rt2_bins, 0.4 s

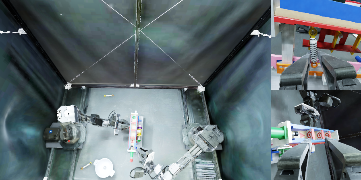R -116 -16 275, 69 62 -36, 56 -15 82, 22. L 53 30 137, -6 -100 0, -99 5 13, 10. Camera -219 19 1244, 45 -2 -89, 1 -100 2

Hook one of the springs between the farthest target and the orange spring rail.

0 128 128 128 128 128 128 168 128 124 128 128 128 128 255
